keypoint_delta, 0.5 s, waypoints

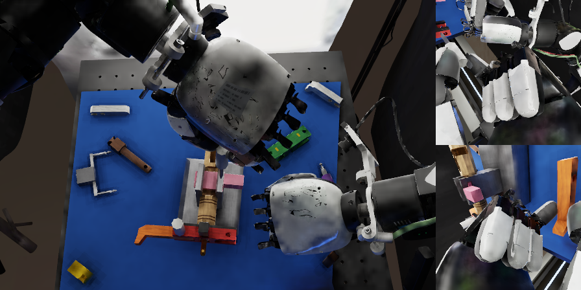R 119 634 204, 2 98 -18, 100 -1 5, 11, tips 47 92 64, 49 54 69, 27 75 4, 40 74 -11, 54 71 -26. L 6 459 229, -19 89 -42, 87 -5 -49, 12, tips 32 -93 68, 27 -57 71, 13 -73 13, 26 -76 -3, 41 -77 -15. Camera 684, 0 89 46, 100 0 0

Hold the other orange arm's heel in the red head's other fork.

R499498494513503514491503513 L500500500490501506510500494t500500500
